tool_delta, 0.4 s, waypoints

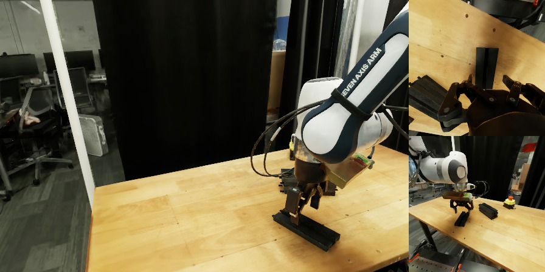R 237 435 547, -1 100 0, -77 -1 -64, 84. Camera 479, -2 35 94, 100 5 0

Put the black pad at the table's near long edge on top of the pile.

R498498509501501502499
